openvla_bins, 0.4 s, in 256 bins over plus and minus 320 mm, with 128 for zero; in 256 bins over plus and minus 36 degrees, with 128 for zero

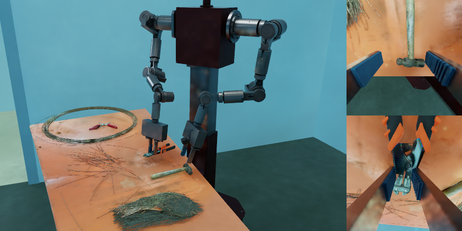R -111 194 1762, -9 97 23, 77 21 -59, 26. L 64 202 1606, -30 93 23, -34 -33 88, 73. Base. Head -33 57. Camera 839, 0 -94 -34

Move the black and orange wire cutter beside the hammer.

125 130 130 129 182 147 0 128 128 128 128 128 128 255 128 128 128 128 128
